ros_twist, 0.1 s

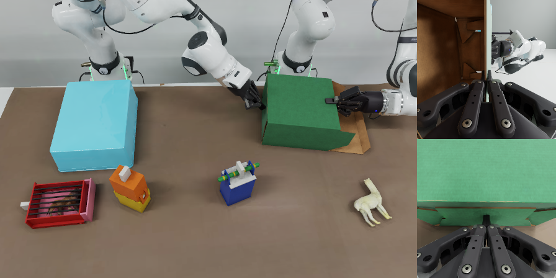R 319 203 70, 11 67 -73, 99 -14 2, 1. L 349 419 123, -11 -99 -8, -1 -8 100, 5. Camera 1052 -30 889, -59 4 -81, 4 100 2

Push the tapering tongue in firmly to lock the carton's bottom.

right_twist: {linear: {x: 0.004, y: 0.033, z: -0.003}, angular: {x: 0.00, y: 0.00, z: 0.00}}
right_gripper: {position: 0.000}
left_twist: {linear: {x: 0.000, y: 0.000, z: 0.000}, angular: {x: 0.00, y: 0.00, z: 0.00}}
left_gripper: {position: 0.000}
